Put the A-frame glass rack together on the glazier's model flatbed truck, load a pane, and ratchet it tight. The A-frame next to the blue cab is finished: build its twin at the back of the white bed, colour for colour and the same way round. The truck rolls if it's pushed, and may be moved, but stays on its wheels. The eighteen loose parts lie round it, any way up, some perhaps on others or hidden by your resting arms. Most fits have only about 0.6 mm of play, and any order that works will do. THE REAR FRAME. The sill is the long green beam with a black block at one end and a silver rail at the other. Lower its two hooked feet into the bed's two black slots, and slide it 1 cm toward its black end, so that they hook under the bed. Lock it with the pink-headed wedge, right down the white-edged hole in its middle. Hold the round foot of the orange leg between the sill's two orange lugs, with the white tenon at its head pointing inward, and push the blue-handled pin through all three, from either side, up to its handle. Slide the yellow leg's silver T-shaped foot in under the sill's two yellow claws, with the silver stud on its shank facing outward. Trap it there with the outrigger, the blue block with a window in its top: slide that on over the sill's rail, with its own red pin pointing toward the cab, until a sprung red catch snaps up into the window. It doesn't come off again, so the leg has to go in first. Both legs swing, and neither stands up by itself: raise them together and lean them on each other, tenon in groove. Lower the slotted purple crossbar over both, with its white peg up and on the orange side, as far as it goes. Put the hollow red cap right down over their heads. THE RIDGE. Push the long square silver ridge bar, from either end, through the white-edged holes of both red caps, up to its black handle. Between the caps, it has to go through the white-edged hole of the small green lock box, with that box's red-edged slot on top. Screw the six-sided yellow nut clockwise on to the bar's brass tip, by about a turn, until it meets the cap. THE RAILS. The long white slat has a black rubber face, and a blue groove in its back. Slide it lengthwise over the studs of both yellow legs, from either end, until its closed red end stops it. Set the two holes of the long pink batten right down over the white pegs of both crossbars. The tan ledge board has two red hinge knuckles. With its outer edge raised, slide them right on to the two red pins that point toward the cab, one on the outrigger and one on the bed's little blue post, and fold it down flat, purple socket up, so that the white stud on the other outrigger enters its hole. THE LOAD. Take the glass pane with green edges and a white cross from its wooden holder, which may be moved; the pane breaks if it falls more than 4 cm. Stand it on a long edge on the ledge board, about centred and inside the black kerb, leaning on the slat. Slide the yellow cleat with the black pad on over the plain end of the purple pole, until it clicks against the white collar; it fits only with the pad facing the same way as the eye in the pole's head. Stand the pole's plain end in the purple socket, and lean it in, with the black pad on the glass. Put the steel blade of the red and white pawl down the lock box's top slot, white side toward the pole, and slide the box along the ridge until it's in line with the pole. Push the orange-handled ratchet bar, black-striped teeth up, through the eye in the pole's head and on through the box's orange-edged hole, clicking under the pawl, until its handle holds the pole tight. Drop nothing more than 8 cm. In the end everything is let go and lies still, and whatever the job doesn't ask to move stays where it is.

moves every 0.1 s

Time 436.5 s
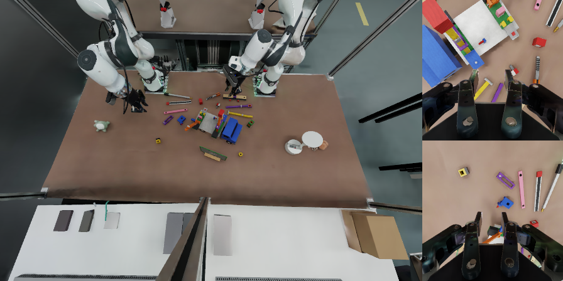C572 R401679359510599509507491599033e368595469 L526686392467594492452491587038e624597487

L532500516511477502500
R500498502 L532504516511477502500
R499498503 L530510515511477502500
R499499503 L529514513511477502500
R499499503 L526519511512478501500
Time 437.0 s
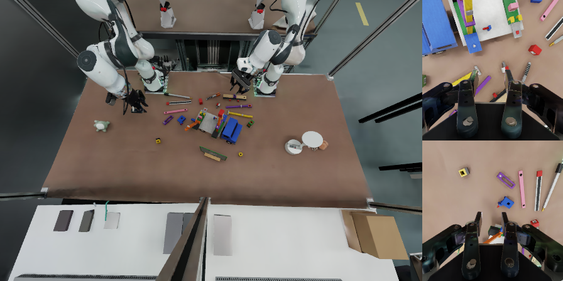C572 R401679359510599509507490599033e368595468 L536688396464593494426475563038e627600495

R499499503 L523522510512478501500
R499499503 L519524508512478501500
R499499503 L516525507512478501500
R499499503 L514525504512477501500
R499499503 L513526502511477501500
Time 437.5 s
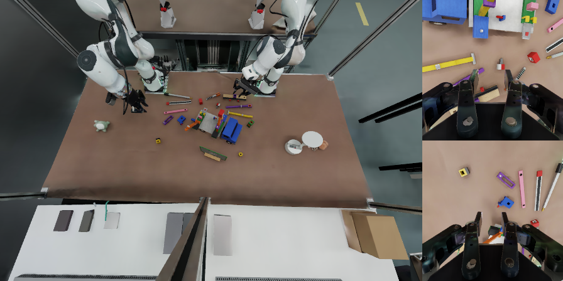C572 R402679359510599509507490599033e368595468 L542696397462592498413465536038e627600497

R499500503 L511527501511477501500
R499501503 L510528501511478501500
R499502503 L508529501512478500500
R499502503 L507530500513478500500
R499502501 L505530499512480500500
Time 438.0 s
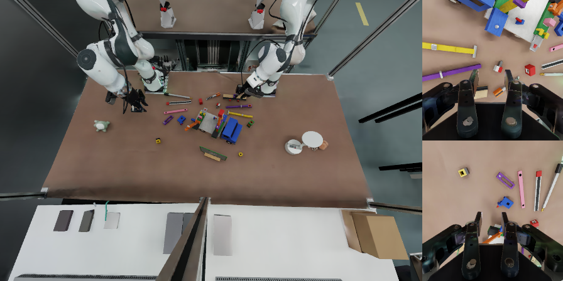C572 R401678360509599509507490599033e368595469 L547705398459591499409459498038e625600497

L504528499511482500500
L502526499510485500500
L500519500507491500500
L499516500506493500500
L498515500506494499500
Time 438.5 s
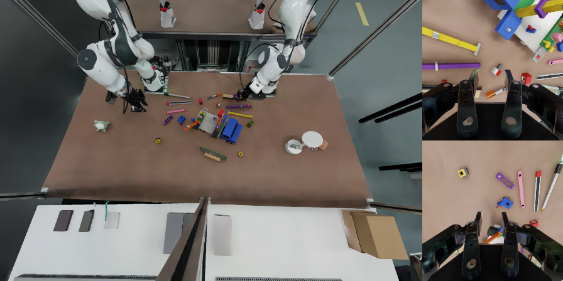C572 R401678360509599509507490599033e368595470 L549711397458591501412459478038e623599493

L499515500506494499500
L499516500506493499500
L499517500506493499500
L498516500505495499500
L497513501504497499500
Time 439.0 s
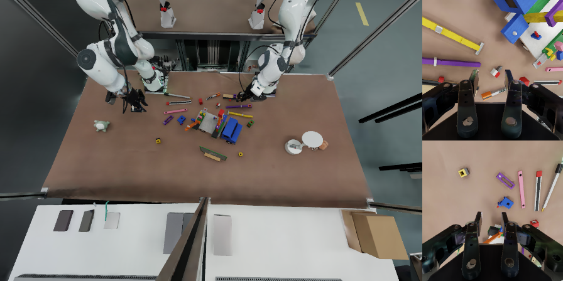C572 R401678360510599508508491599033e368595470 L550714397458591501414461467038e622598491

L496510501
L496508501
L496507501
L496507501
L496506500
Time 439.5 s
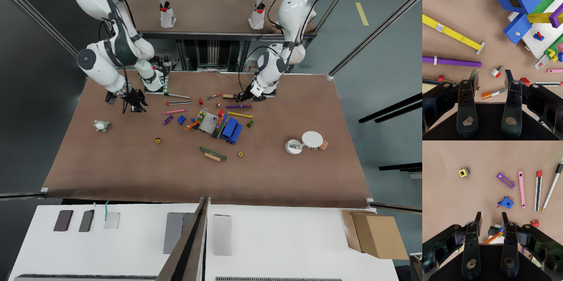C572 R401678359510599508508491599033e368595470 L550715398458591502415462465038e622598490

L496503499
L496500498
L497498497
L498498498
hold
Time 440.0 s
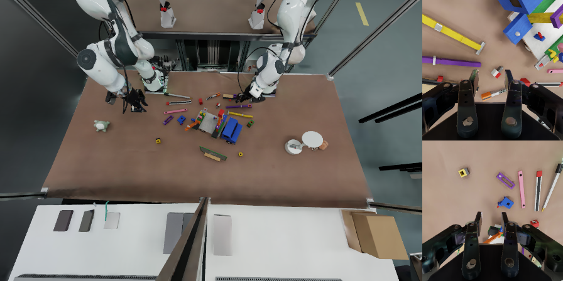C572 R401678360510599508508491599033e368595470 L549716397459591503414462465038e620598488

hold
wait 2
L503507501504494501500
L506515500508487501500
L509523500511481501500
L511529501513477500500
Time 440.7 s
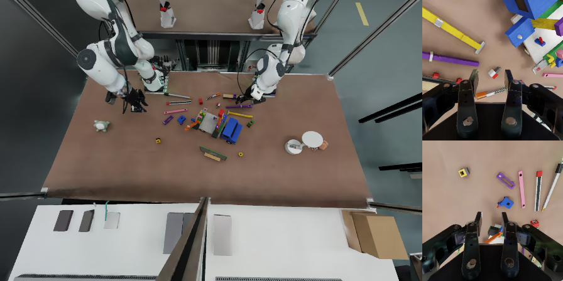C572 R401678360510599508508491599033e368595470 L550719396456590504420463453038e620597485

L512531501514475499500
L512531502515475499500
L511530502515475499500
L511530502515475499500
L511530502515475498500
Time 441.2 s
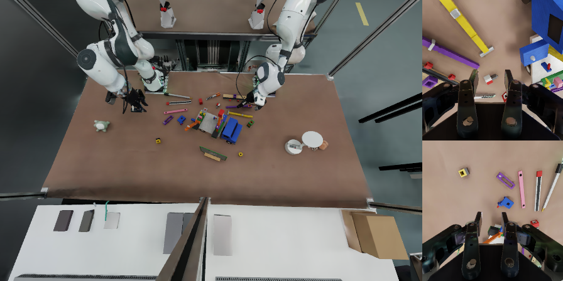C572 R401678360510599508508491599033e368595470 L553729396453588507438474426038e618596475

L511530503515475498500
L511530503515475498500
L510530503515475498500
L510530504516476497500
L509530504516476497500
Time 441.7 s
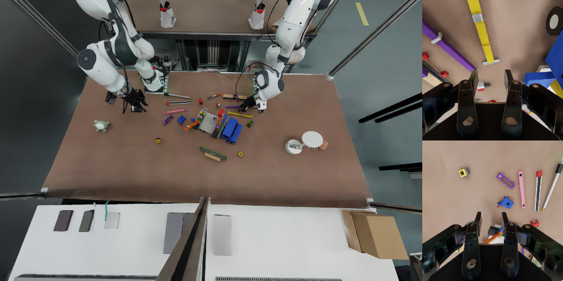C572 R401678360510599508508491599033e368595470 L557739396452587510463490408038e616595463

L506528503512482498500
L503525501508488498500
L501523500505492499500
L500522500504494499500
L497521500503496499500
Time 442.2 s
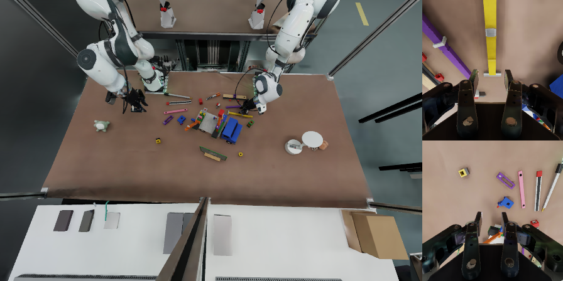C572 R401678360510599508508491599033e368595470 L558748396452587511476499403038e615597452

L495520501
L494518501
L493515502
L495511502
L495509503
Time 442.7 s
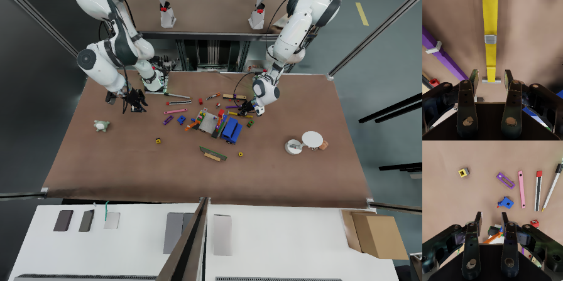C572 R401678360510599508508491599033e368595470 L557753396451587512478501402038e614599444

L495509503
L495509503
L495509504
L496507504
L497505504
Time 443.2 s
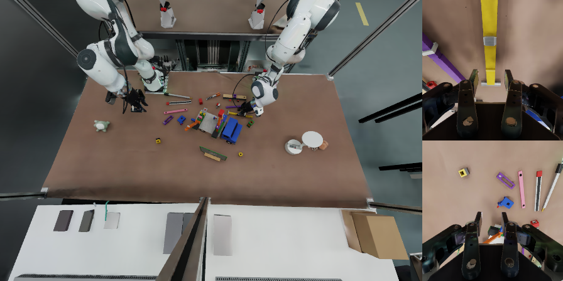C572 R401678359510599508508491599033e368595470 L556756396451586512478501402038e614600440

L498503503
L498502503
L498501503
L499500502
hold
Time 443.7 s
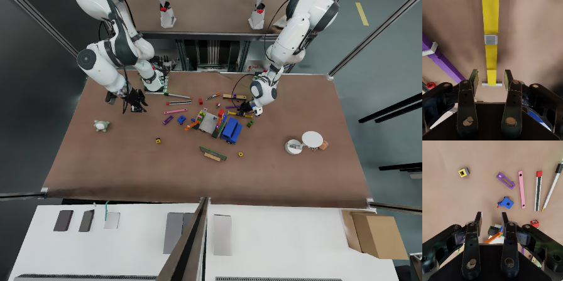C572 R401678359510599508507491599033e368595470 L555756397452587511477500403038e613600440

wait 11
L499505501
L496509502
L494512502
L492514503
L490514502
